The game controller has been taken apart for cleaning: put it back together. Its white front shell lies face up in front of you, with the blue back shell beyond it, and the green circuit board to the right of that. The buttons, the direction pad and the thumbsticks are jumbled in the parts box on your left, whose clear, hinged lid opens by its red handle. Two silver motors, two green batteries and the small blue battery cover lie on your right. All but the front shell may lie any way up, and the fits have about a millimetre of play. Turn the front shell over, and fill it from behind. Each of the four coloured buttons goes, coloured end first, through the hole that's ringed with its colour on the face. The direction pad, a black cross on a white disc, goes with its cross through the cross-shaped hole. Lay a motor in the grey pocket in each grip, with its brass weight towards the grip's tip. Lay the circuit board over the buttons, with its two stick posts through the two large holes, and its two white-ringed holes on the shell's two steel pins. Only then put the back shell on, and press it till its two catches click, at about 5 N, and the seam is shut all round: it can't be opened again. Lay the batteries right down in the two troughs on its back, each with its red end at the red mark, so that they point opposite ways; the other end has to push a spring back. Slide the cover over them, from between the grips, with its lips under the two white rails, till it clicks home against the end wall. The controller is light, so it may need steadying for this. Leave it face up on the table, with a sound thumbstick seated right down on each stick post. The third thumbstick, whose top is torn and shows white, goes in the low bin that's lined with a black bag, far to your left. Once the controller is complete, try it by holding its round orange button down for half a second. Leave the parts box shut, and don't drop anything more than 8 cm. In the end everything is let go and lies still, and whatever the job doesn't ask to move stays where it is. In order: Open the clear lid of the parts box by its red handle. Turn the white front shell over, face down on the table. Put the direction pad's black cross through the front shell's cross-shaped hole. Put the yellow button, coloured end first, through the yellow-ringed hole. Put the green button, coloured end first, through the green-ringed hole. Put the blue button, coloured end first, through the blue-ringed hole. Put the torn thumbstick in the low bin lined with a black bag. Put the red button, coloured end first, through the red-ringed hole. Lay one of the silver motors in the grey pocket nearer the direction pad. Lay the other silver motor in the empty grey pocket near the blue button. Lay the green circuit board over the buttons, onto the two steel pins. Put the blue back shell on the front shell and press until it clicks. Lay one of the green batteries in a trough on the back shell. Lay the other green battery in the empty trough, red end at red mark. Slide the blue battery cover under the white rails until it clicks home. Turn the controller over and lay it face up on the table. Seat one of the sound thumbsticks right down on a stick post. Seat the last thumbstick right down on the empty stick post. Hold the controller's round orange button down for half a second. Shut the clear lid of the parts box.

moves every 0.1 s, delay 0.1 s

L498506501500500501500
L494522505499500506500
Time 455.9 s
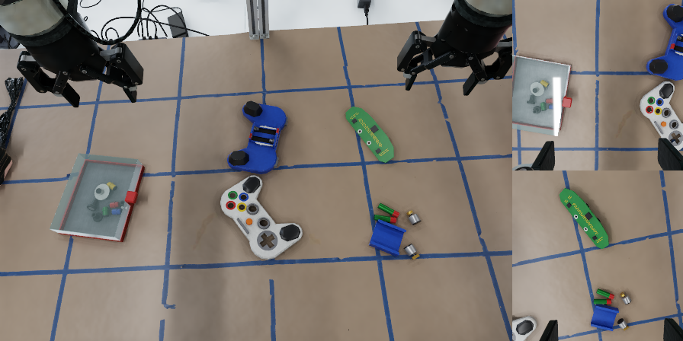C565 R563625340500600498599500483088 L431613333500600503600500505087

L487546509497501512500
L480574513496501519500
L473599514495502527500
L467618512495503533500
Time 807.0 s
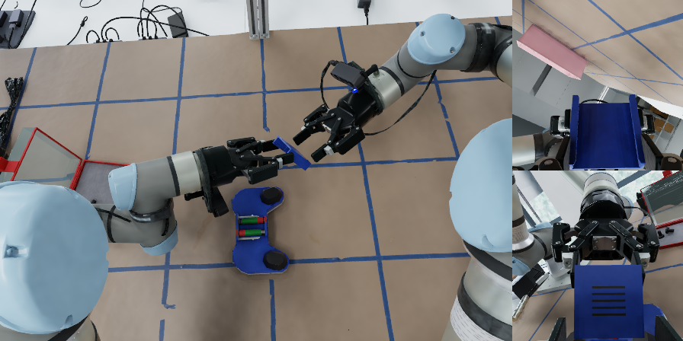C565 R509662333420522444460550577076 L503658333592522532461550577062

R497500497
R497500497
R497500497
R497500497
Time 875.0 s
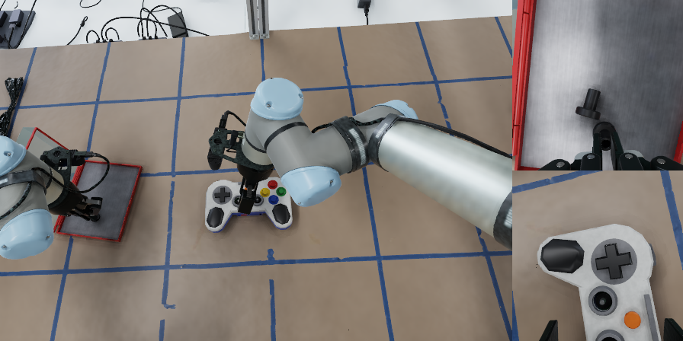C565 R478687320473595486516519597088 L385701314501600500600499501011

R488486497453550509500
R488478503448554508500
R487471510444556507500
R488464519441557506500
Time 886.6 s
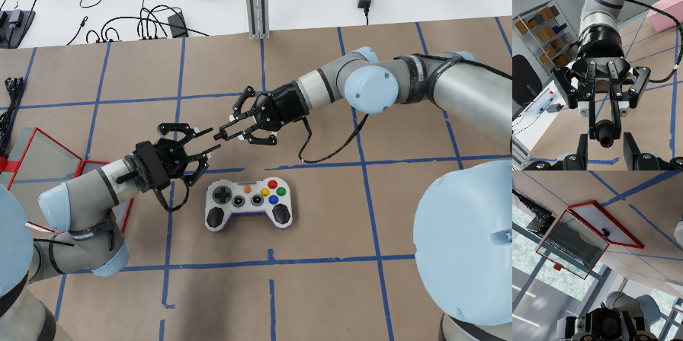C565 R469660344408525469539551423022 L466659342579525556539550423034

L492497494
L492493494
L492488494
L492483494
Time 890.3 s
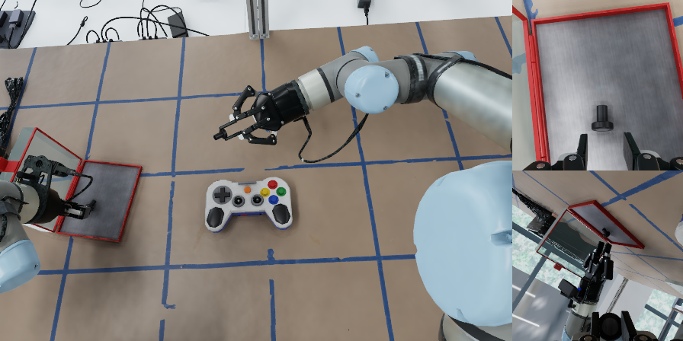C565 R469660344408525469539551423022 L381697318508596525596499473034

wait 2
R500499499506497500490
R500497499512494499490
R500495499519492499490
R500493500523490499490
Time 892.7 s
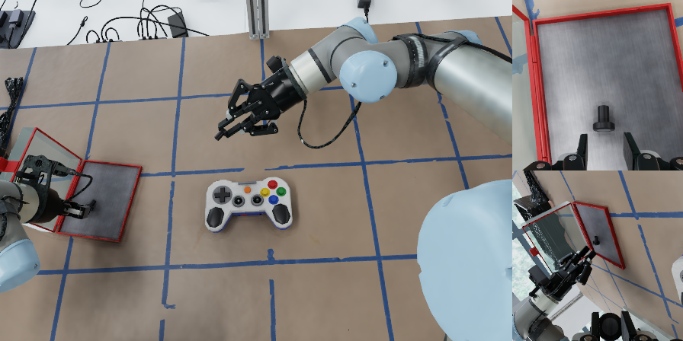C565 R469656344415541466552576462022 L380697318508596525596499473034

R500521481522489499490
R501529475530485499490
R502535469539480498490
R503540466545476497490
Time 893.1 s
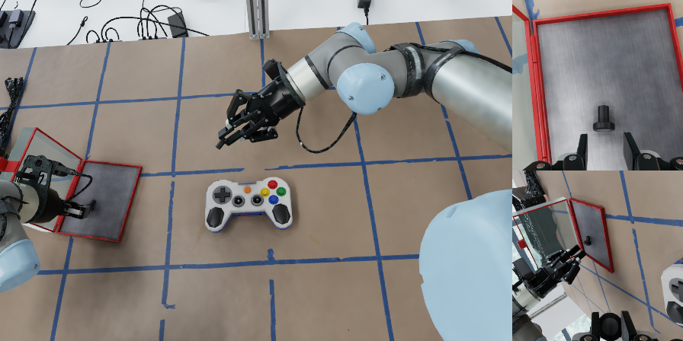C565 R469661340418547466555581478022 L380697318508596525596499473034

R505544464551473496490
R507545464555470495490
R510544465557468495490
R512541467559467494490
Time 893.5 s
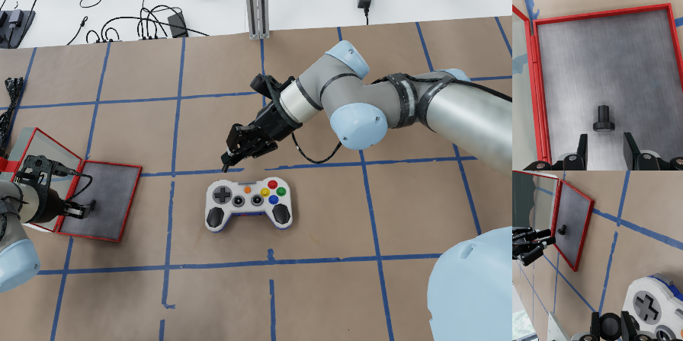C565 R470671332426562472557579524022 L380697318508596525596499473034

R514536469558467493490
R515531472557468492490
R516524475554469491490
R517518478550472490490
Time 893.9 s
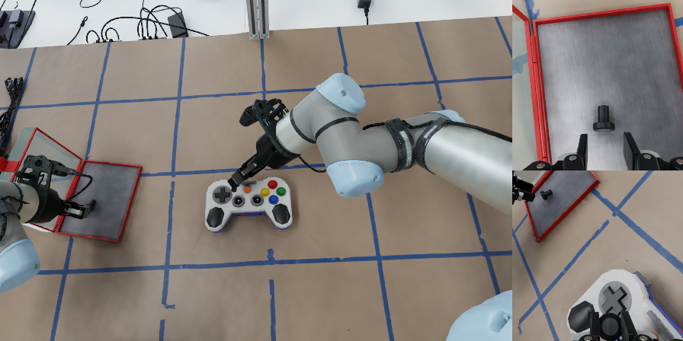C565 R473680324436575487546552572022 L380697318508596525596499473034

R516512481545475490490
R515508484538479491490
R513504487531483492490
R510502491523488494490
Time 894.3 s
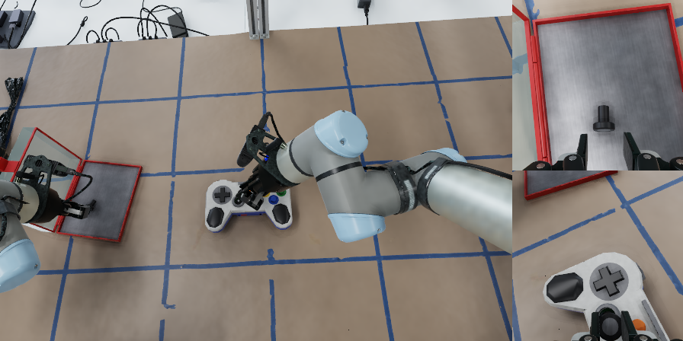C565 R477683319443582504531516594022 L380697318508596525596499473034

R507501494514492496490
R504501496508495498490
R502501498504497499490
R501501499
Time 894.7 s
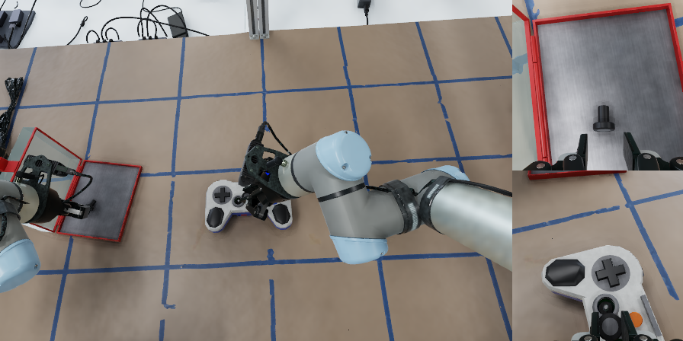C565 R479683318445583512523501597022 L380697318508596525596499473034

hold
hold
hold
hold
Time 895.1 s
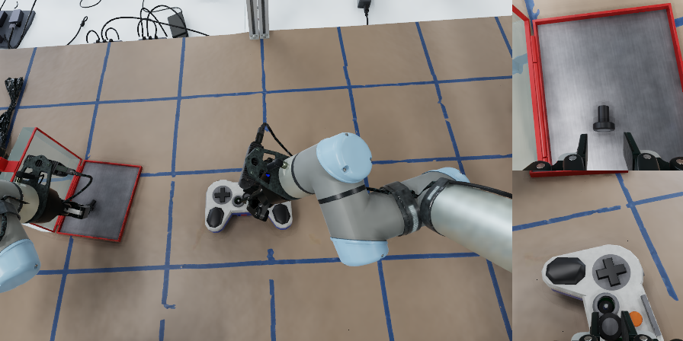C565 R479683318445583513522500598022 L380697318508596525596499473034

hold
R496501500
R493502501
R491503502
R490503503
R490503503
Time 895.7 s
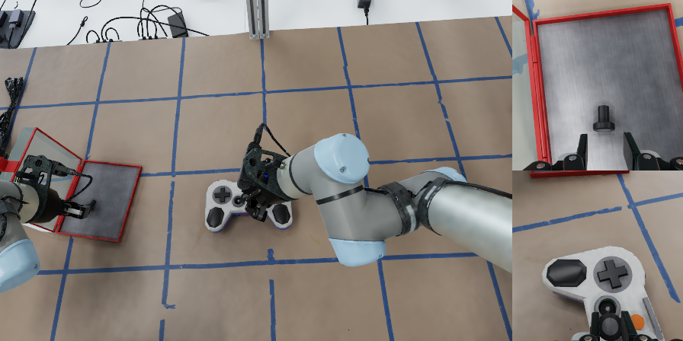C565 R478684318445583512522500598022 L380697318508596525596499473034

R490503503
R490503503
R491503503
R492503503
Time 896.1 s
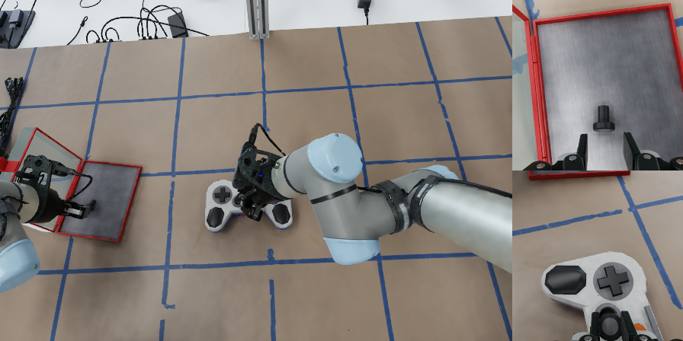C565 R476684318445583512522500598022 L380697318508596525596499473034

R493502503
R494502502
R495501502
R497502501
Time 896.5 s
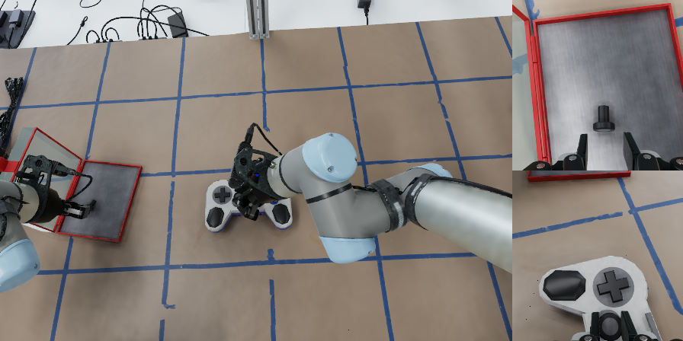C565 R474685319445583512522500598022 L380697318508596525596499473034

R498503501
R499503501
R499504501
R499504501
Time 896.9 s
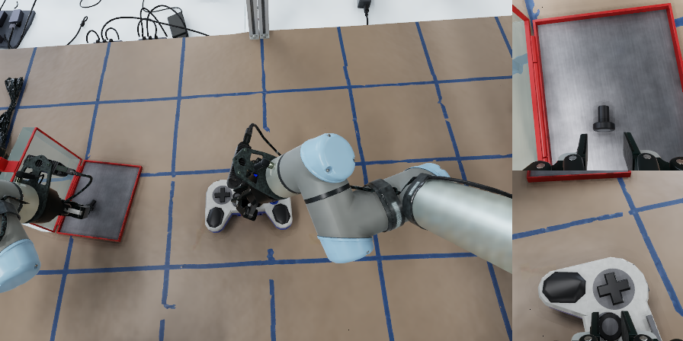C565 R473686319445583512522500598022 L380697318508596525596499473034

R499504501
R499505501
R500505500
R500505500
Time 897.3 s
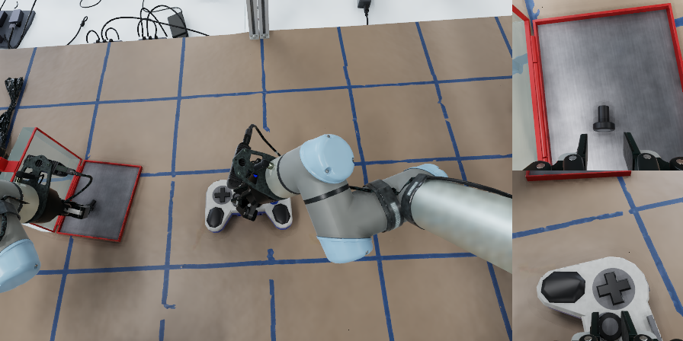C565 R473686319445583512522500598022 L380697318508596525596499473034

R500505500
R500505500
R500505500
R500504500
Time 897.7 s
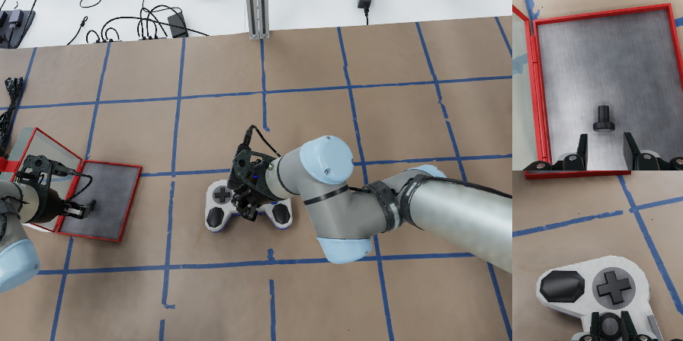C565 R473687319445583513522500598022 L380697318508596525596499473034

R500503500
hold
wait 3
R500502500
R500503500
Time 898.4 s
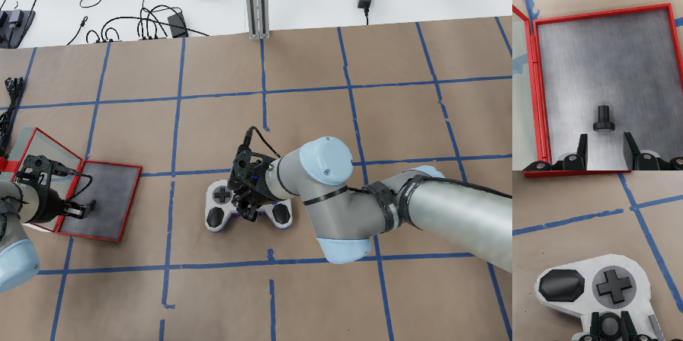C565 R473688319445583512522500598022 L380697318508596525596499473034

R500502500
hold
hold
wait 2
R500500500500500500514
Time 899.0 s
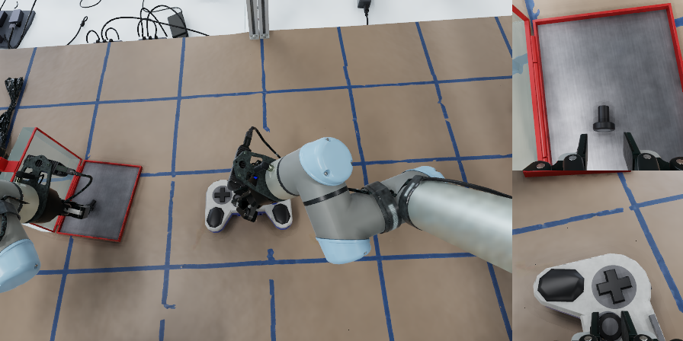C565 R473689319445583513522500598022 L380697318508596525596499473034

R500500500500500500509
R500494500500500500509
R500488500500500500509
R500482500500500500508
